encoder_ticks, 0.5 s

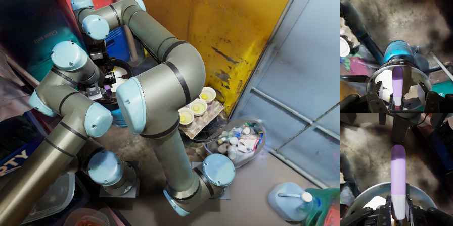R joints 124 -63 70 -84 -82 14, 415 280 523, -28 -1 -96, -33 94 9, 25. L joints 58 -139 131 -100 -75 -48, 311 250 586, 37 8 -93, -32 94 -5, 59. Camera -165 -46 1232, 48 3 -88, 2 -100 -2
3457,1326,2846,1097,1112,2207,25,2710,470,3537,916,1192,1497,59

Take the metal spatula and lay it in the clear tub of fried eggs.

3461,1324,2848,1096,1113,2210,0,2725,483,3560,877,1188,1512,60
